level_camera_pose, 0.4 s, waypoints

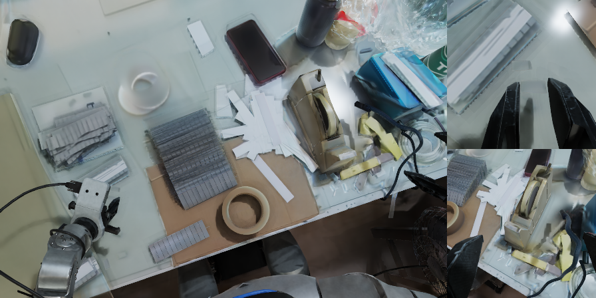R 332 602 114, -62 57 54, 69 8 72, 82. L -239 798 53, 16 82 54, 96 -1 -27, 20. Camera 837, 0 98 20, 100 0 0
R583651278438557554569508572082 L440700263516582554596499473020

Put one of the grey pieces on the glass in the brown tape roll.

L472691267538584540573499432015
